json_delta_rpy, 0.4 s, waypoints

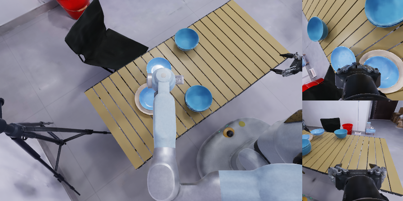R 299 -324 114, 78 22 -59, 26 -97 -2, 104. L 583 201 79, 33 -23 -91, -74 53 -41, 2. Camera 278 474 1035, 24 -17 -96, -59 -81 0

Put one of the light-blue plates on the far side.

{"left": {"position": {"x": 57.2, "y": -63.2, "z": -25.2}, "rotation": {"roll": -0.2, "pitch": 0.0, "yaw": 0.5}, "grip": 0.00}}
